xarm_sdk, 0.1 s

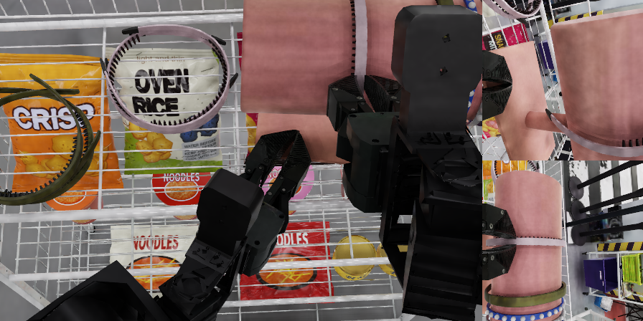R 534 -93 191, 77 5 -64, 2 -100 -5, 8. L 558 -46 17, 83 -46 -32, -48 -88 0, 0. Camera 230 19 772, 37 -1 -93, -2 -100 0
right.set_servo_cartesian([533.9, -93.5, 191.4, -175.9, -50.1, -1.9])
right.set_gripper_position(69)
left.set_servo_cartesian([557.6, -46.5, 16.7, 179.7, -71.5, -28.6])
left.set_gripper_position(0)

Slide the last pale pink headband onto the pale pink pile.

right.set_servo_cartesian([535.8, -60.0, 191.5, -176.1, -50.1, -1.8])
right.set_gripper_position(0)
left.set_servo_cartesian([553.4, -45.7, 7.0, 180.0, -70.0, -29.1])
